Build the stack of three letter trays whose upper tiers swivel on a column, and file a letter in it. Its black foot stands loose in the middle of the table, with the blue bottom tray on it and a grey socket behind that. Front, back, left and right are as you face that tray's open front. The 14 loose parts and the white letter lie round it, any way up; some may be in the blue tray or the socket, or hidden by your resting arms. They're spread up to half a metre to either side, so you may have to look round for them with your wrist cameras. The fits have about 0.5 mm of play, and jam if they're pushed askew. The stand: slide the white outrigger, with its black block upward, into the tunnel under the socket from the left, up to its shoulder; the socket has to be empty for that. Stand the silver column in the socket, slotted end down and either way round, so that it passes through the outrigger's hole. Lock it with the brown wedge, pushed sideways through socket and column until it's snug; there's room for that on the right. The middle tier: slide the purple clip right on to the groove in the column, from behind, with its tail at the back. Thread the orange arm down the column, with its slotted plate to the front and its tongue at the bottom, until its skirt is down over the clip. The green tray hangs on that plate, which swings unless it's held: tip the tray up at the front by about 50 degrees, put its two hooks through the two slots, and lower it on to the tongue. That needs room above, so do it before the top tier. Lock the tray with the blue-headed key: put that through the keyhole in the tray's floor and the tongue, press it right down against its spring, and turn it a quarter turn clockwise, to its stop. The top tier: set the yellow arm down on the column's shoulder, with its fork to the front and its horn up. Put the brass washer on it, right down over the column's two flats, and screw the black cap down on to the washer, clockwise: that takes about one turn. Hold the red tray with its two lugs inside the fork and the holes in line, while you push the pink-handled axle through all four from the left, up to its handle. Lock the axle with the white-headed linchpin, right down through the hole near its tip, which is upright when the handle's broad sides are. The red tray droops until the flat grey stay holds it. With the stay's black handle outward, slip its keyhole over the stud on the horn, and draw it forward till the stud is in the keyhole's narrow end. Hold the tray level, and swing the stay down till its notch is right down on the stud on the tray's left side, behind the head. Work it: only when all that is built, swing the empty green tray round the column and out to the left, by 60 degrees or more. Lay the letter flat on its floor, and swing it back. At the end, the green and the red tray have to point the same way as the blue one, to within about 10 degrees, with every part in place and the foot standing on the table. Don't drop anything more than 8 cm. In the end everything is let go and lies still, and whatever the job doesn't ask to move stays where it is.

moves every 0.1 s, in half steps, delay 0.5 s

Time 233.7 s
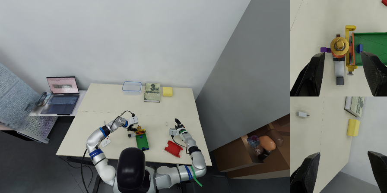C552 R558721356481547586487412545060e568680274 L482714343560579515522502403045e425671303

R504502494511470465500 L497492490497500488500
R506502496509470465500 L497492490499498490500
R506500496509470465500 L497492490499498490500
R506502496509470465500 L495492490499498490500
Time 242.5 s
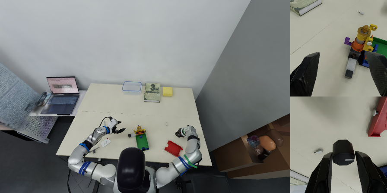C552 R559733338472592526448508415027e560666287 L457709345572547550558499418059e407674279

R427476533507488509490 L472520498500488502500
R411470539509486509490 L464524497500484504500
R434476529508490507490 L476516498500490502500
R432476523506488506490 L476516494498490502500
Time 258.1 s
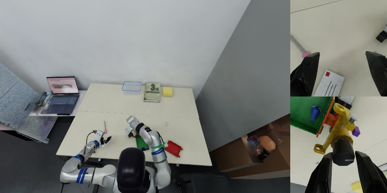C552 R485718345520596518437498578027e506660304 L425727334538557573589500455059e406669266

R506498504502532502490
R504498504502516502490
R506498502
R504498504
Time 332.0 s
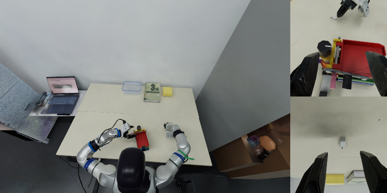C552 R546744360503586551400501505040e553680299 L481708333581549533538500408059e410687287

hold
hold
hold
R501514510498500500487
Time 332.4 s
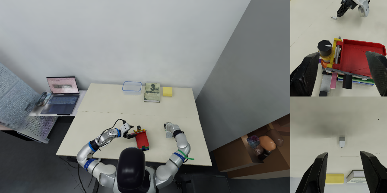C552 R546744360503586551400500505040e553681299 L480708333580549534539500408059e410687287

R501526516498500500487
R503528518498500498492
R511524515
R511520513
R511518511
R514512507
R512510507
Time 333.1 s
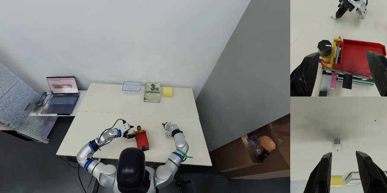C552 R544747362501586551400498505028e550682301 L480708333580549533539499408059e410687287

R512512507
R507516509
R510514507
R512508503
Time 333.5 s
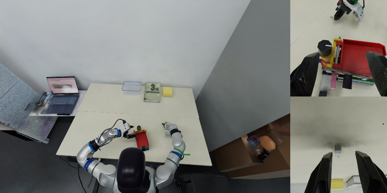C552 R544750364501586551400498505027e547686303 L480708333580549533539500408059e410687287

R514502501
R510500499
R510500499500498494500
R508502499
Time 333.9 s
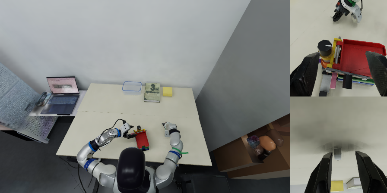C552 R544752365501586551400498505027e545688304 L480708333580549533539499408059e410687287

R508500499
R506500498
hold
hold
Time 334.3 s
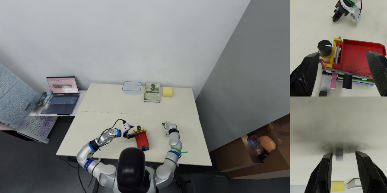C552 R545753366501586551400498506027e544689304 L480708333580549533539499408059e410687287

hold
R502500500500500500474
R500500500500500500474
R500500500500500500487
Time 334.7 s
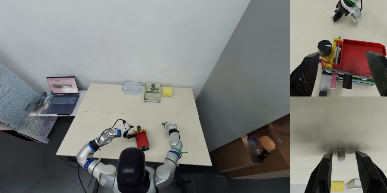C552 R545753365502586551400500505027e544689304 L480708333580549533539499408059e410687287

R500500500500500500493
R500500500500500500493
R500500500500500500493
hold
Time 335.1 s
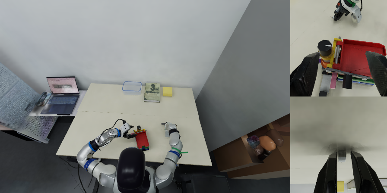C552 R546753365503586551400500505012e544688304 L480708333580549533539499408059e410687287

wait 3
R494480496497504508493 L498500498
R487460489497508516493 L496500498502500498500
R474448478496516528493 L494500498
R458450473497518538493 L494498500504498494500
R446452470495520544493 L494496500504500494500
R444450472496520548493 L494496500504500494500
R444450472496520548493 L494494500506500496500
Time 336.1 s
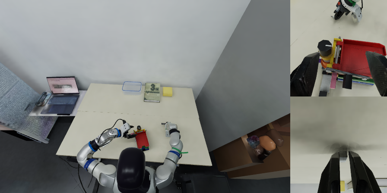C552 R547751365503586550400500506009e545687304 L480708333580549534539499408059e410687287

R446452474497522546493 L492496501506500496500
R448460476495524546493 L494496500506500496500
R447462480495526546493 L494496500504500496500
R451466482495526544493 L494496500
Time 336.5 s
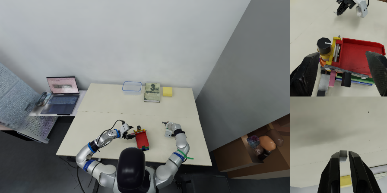C552 R544743360494587549403483518009e553681299 L480709333582547534539497408059e409688285

R453466484493526544493 L494498500504500496500
R455470485493528544493 L492498499504500496500
R455468487493528544493 L492498499506500496500
R457468487493528544493 L492496499506500496500
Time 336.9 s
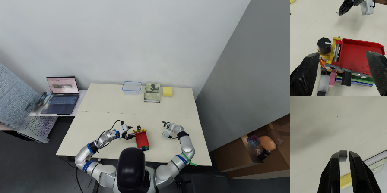C552 R538736355481586548413462533009e558678294 L479709333583544535539498408059e408688283

R457468487493528542493 L494498498506500496500
R459468485493530542493 L494498498506500496500
R459470485493530542493 L494496498506500496500
R459470485493528544493e512506479 L494496498
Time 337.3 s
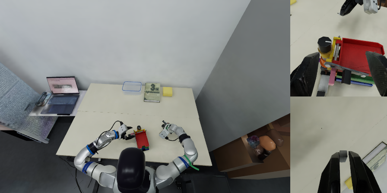C552 R533732352470583548430447548009e561678290 L478709332584542535540497408059e408688282

R459468485493528544493e511506481 L494496498504502496500
R459462487493528542493 L494498498
R459460489495528542493 L492500499504500496500
R461468487493528542493 L492500499
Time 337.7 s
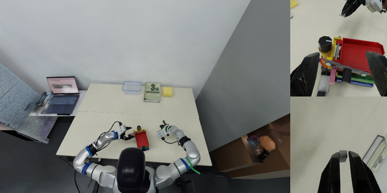C552 R528728349462578550452437561009e563677286 L477709332585539536540498408059e407688280

R463470485493528540493 L492498499504500496500
R465472487491530539493 L492498499506500496500
R467474485491530539493 L492498499504500496500
R469478486491532537493 L494498500
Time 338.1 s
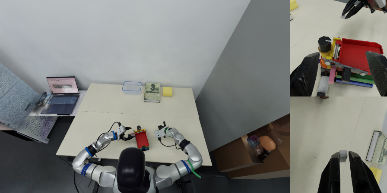C552 R523724346455571554478433571009e565677283 L476709331586536536539498408059e406688279

R469478486491532537493 L494498500504500498500
R469480486491530535493 L492500497504500496500
R471480488489530535493 L492500497
R471480488489530535493 L492498499
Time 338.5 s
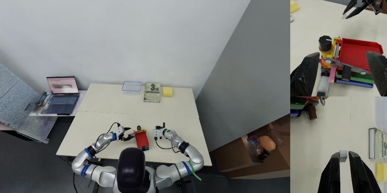C552 R517720344450563559506434575009e566676281 L475709331587533536539498408059e406689277

R469480486489532537493 L494498500504500498500
R467480483491530537493 L494500500
R469482484489530535493 L494500498504500498500
R471482484489530535493 L494500498
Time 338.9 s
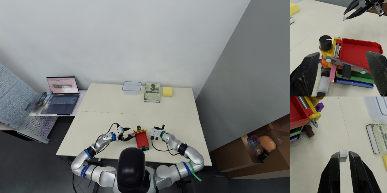C552 R513717342450556566533441574009e566676280 L474709331588531537540498408059e406689276

R471484484489530535493 L494500498504500498500
R469482484491530535493 L496500500
R469482484489530537493 L496500500
R471484486489532535493 L496500498
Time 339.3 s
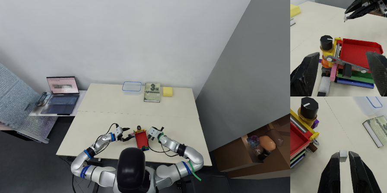C552 R509714341453549573557454568009e566677281 L473709331588529537540498408059e405689275

R475488488489532535493e484544527 L496500498502500498500
R476502496492532531493e478558530 L496500498
R484508505496530526493
R487506509499526518493
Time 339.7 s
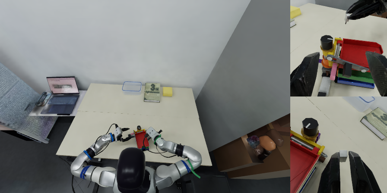C552 R504711339458545579576470557009e564679284 L473709331588527538540498408059e405689274

R497510510499522512493 L498502498
R497510508499516508493
R499512508499512508493 L498500498502500498500
R498510506499510508493
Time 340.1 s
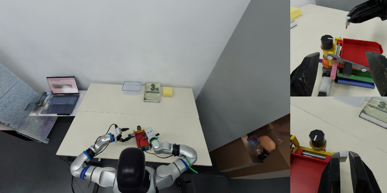C552 R499711338465543583590489543009e561686289 L472709330589526538540499408059e405689274

R498510506499512508493 L498500500
R496504504502508506493
R496500502502504504493
hold
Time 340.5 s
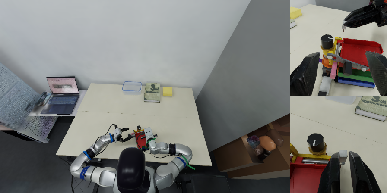C552 R498714339473542586595495532009e557692293 L472709330589526538540499408059e405689273

R496496498
R498496498
R496496498
R496494498
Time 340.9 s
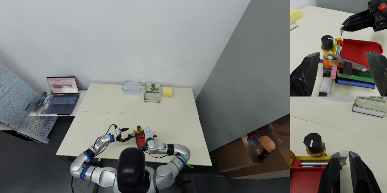C552 R498716340477542588596498527009e556695293 L472709330589525538540500408059e405689273

R496494500
hold
hold
hold
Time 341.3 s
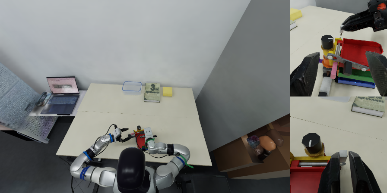C552 R498716340477542588597498526009e555696293 L472709330589525538540500408059e405689273

R500506500
R500512500
R500516500502500500493
R500514502
